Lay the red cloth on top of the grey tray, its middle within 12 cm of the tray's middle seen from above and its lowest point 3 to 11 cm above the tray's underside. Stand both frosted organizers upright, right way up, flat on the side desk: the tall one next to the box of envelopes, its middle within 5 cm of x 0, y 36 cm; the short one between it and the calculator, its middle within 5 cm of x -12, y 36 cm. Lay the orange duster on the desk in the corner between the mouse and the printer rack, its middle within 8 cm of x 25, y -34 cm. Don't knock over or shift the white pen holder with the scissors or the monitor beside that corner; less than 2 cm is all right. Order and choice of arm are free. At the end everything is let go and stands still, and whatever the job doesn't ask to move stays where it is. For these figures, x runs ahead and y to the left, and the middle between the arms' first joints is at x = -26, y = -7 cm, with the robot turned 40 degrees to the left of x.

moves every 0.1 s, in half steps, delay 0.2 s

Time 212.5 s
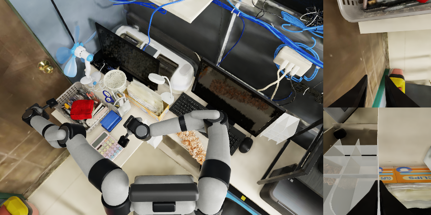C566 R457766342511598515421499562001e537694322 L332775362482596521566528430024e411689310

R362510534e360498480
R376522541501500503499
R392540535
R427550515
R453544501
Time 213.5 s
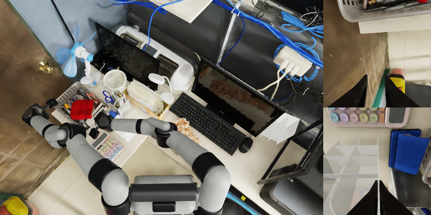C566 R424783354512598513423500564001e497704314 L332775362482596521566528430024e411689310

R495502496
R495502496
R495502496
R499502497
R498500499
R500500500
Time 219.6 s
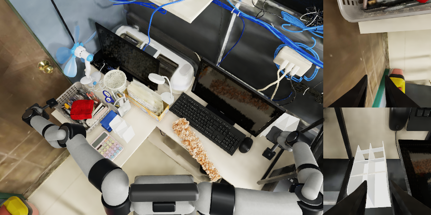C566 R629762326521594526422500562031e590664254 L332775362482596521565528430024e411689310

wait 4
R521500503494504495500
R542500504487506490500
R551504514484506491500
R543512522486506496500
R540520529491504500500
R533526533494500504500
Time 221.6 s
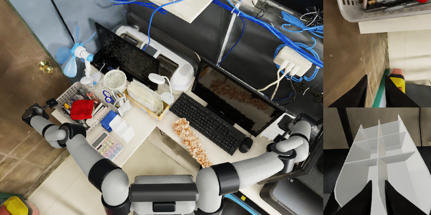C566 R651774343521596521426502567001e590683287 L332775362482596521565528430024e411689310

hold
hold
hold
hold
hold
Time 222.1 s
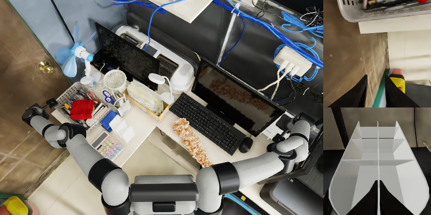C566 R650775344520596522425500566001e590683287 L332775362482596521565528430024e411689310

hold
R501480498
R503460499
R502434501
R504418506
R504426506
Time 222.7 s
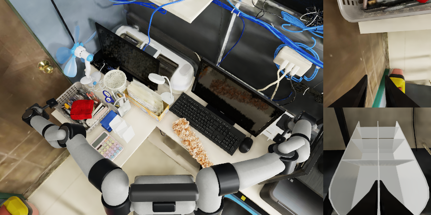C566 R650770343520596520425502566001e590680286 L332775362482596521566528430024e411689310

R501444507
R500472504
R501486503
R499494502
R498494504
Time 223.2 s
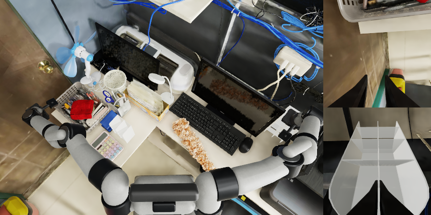C566 R650759344520596521425502566001e590675283 L332775362482596521566528430024e411689310

R501494503
R501494503
R499496502
R499496502
hold
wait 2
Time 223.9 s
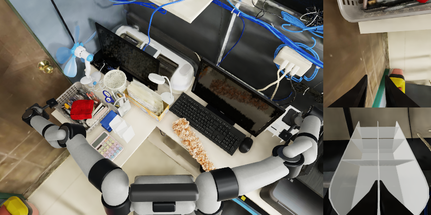C566 R650759344520596521425501566001e590673279 L332775362482596521566528430024e411689310

R482494481502502501499
R465488460
R445474431502506501499
R437462416504510500499
R423460408504510500499
R418460415505508498499
R408464423506506501499
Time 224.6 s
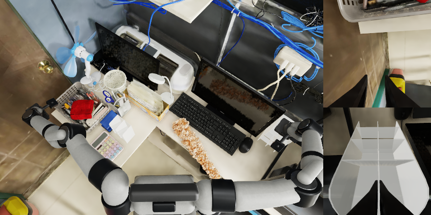C566 R634755326520596519427502568001e589665256 L332775362482596521566528430024e411689310

R404468430506504501499
R392478453504500500499
R379486476504496502499
R373498513504492502499e486502472
R375506538504490502499e501488512
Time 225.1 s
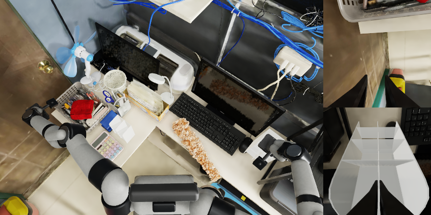C566 R606749310520596520427501568001e584665227 L332775362482596521565528430024e411689310

R376512541500492500499
R373512539497494501499
R367508541
R367506541
R363508535
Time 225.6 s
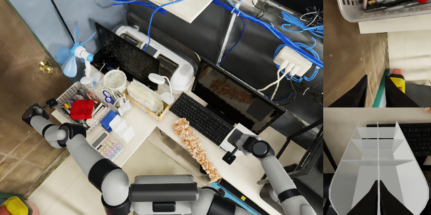C566 R575750321519595524424499565001e585664233 L332775362482596521565528430024e411689310

R363510530
R360510527
R360508529
R357508525
R357510521
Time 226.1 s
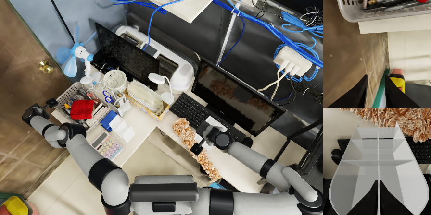C566 R541751331519595524424498565001e587662260 L332775362482596521565528430024e411689310

R356510518e435512662
R354510517e415518655
R358508528
R354508531
R359516530
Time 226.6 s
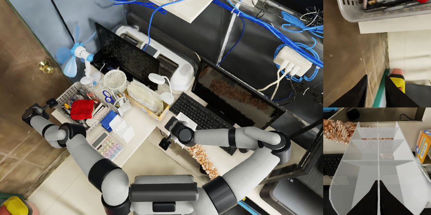C566 R507753338518595525424498565001e573667296 L332775362482596521565528430024e411689310

R362516534
R367516547
R370518553
R377522563
R381526569
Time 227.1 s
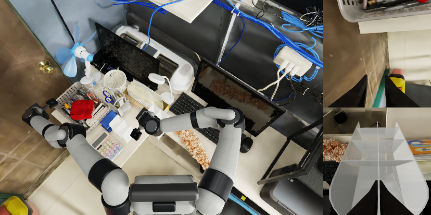C566 R476757351519595524424499565001e547677317 L332775362482596521565528430024e411689310

R396538565e392542515
R407550555e399544505
R431552530
R453550512
R472544503
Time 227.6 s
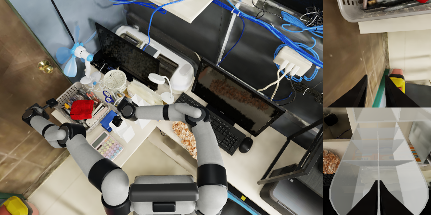C566 R454767367519596522424500565001e525688322 L332775362482596521565528430024e411689310

R485542504
R489524500
R489508500
R492502499
R494500499
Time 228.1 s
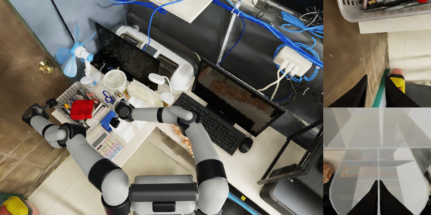C566 R452774368519596522424500565001e519694322 L332775362482596521565528430024e411689310

R492500499
R493502501
R494500499
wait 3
R499500502500500500531
R500500500500500500531
R500500500500500500523
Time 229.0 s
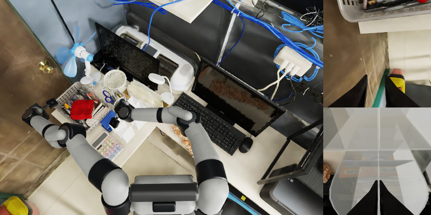C566 R451774368518596523423500564009e519694322 L332775362482596521565528430024e411689310

R500500500500500500505
hold
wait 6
R499476497
R496452494
R494432493
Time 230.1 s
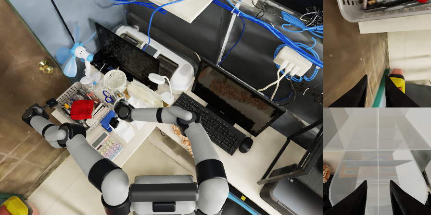C566 R451774368518596523423499563031e519692322 L332775362482596521565528430024e411689310

R498428490
R534432489496526498500
R561434482494548499500
R592464480491566500514e536452494
R610492480492576503514e542466495
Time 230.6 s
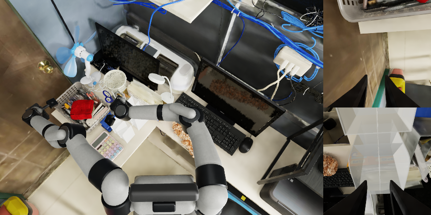C566 R453757364520596520433499574031e523685322 L332775362482596521565528430024e411689310

R623522481492578503519
R625540482492576503513
R625558480491576505519
R624562479492578507513
R615568480491578511518
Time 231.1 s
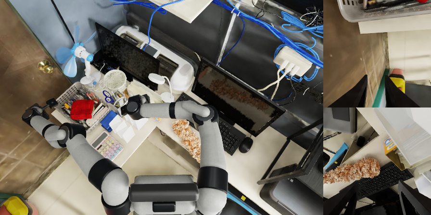C566 R482761359523597499494502600061e535684322 L332775362482596521565528430024e411689310

R611572482492578512513
R610578480494580508509
R617586479498588510500e598572472
R625596471497592507500e598546463
R630604471498594505500e584504459
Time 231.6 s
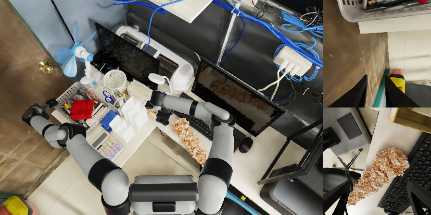C566 R504776356509599487547507588080e553694320 L332775362482596521565528430024e411689310

R616584478499580502500e557480467
R588550489502554496500
R530508507504522502500
R495494506
R496498500
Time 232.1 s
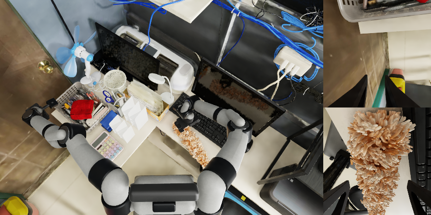C566 R526793351499599485584509553080e565696314 L332775362482596521565528430024e411689310

R496498500
hold
R494518493
R491538485
R491556481498502499500
R496562480e471514511
R499562488e466510513
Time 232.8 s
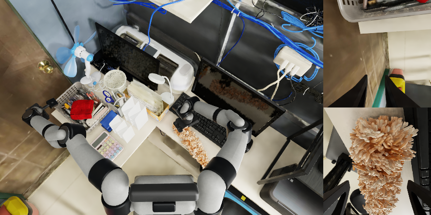C566 R523798350497599485585511552080e564698315 L332775362482596521565528430024e411689310

R495554498
R492544507
R496546494
R495528496499500502460e480506506
R495510498499500502460e485494504
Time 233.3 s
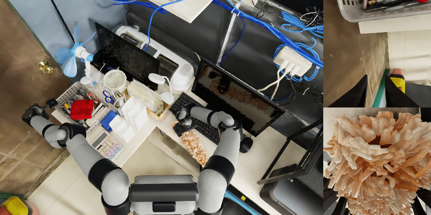C566 R524812349499599485585509552080e558703317 L332775362482596521565528430024e411689310

R496496500500500500460
R496496505500500500460
R497498501499500502460
R497498501499500502460
hold
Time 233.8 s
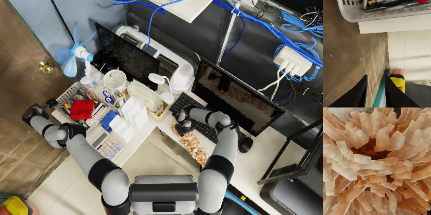C566 R524814348499599485585509553047e557703317 L332775362482596521565528430024e411689310

hold
hold
hold
hold
R500480500
R500460500
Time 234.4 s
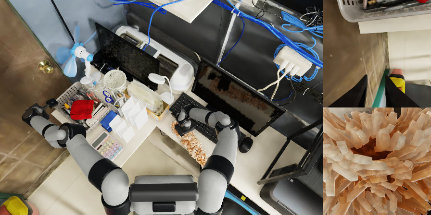C566 R523814348498599484585510552047e557701317 L332775362482596521565528430024e411689310

R499438502
R510428502e502430496
R512440503e493432497
R506452507
R497476503
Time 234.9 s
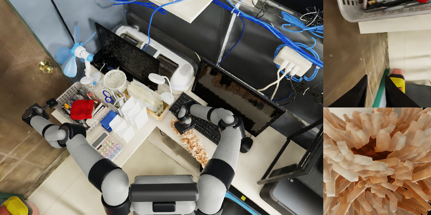C566 R524800349499599484585510553047e558693317 L332775362482596521565528430024e411689310

R502498495
R505506494
R505506494
R505504494
R506506492
R502504495
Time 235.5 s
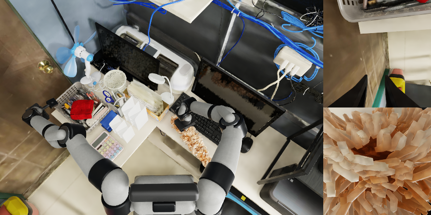C566 R522796350497599485584510553047e557688316 L332775362482596521565528430024e411689310

R502502496
hold
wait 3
R517500486500488500490
R532500473499476502490
R557500456498462504490
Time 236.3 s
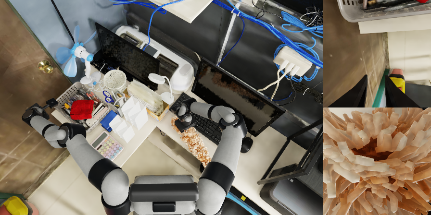C566 R523797347498599484583511555047e559687315 L332775362482596521565528430024e411689310

R571496449498454504490
R579496441497448503490
R577494447497446503490
R571492449497446503490
R569492450497446503490
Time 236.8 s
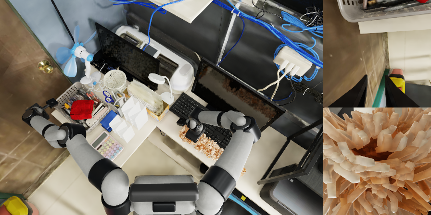C566 R540798332503598480552516584047e566679308 L332775362482596521565528430024e411689310

R571494451497446503490
R572494453497444503490e543476449
R573494454495444502490e548482443
R575496451495448502490
R590500442494448499490
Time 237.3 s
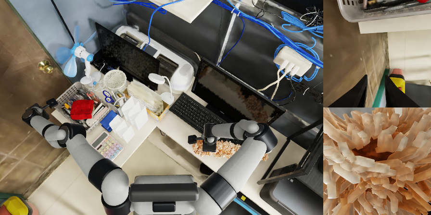C566 R558797319511597480504520598047e574671297 L332775362482596521565528430024e411689310

R593500450497446501490
R604504450500448500490e567504401
R612510437500452500490
R614514429498456499490
R615514436498458499490
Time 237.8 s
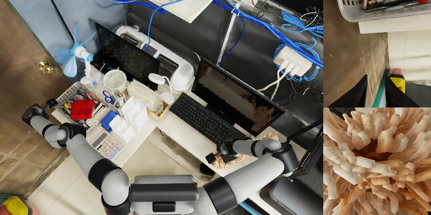C566 R583799305520597485457522587047e584669281 L332775362482596521565528430024e411689310

R595518451500466500490
R575522460502472501490
R540532474502482501490e514526493
R519542487500490500490e514534508
R505544494
